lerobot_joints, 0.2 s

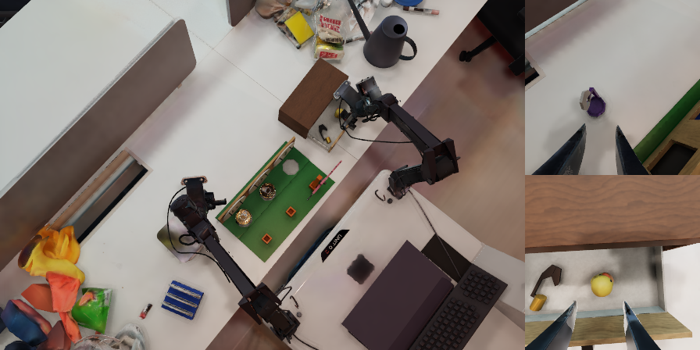R joints -20 78 52 -38 -10 -19, 307 -387 85, 43 1 -90, 2 -100 0, 48. L joints -8 108 88 -31 21 28, 487 173 144, 51 -45 -74, -68 -73 -3, 29. Camera 152 249 1498, 16 -18 -97, -76 -65 0
{"right_j1.pos": -19.5, "right_j2.pos": 78.4, "right_j3.pos": 52.3, "right_j4.pos": -38.1, "right_j5.pos": -9.9, "right_j6.pos": -19.4, "right_grip.pos": 54, "left_j1.pos": -7.8, "left_j2.pos": 108.0, "left_j3.pos": 88.2, "left_j4.pos": -31.0, "left_j5.pos": 21.3, "left_j6.pos": 28.4, "left_grip.pos": 33}

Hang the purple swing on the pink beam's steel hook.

{"right_j1.pos": -19.5, "right_j2.pos": 78.4, "right_j3.pos": 52.3, "right_j4.pos": -38.1, "right_j5.pos": -9.9, "right_j6.pos": -19.4, "right_grip.pos": 55, "left_j1.pos": -5.4, "left_j2.pos": 112.2, "left_j3.pos": 93.8, "left_j4.pos": -33.7, "left_j5.pos": 26.1, "left_j6.pos": 33.0, "left_grip.pos": 32}
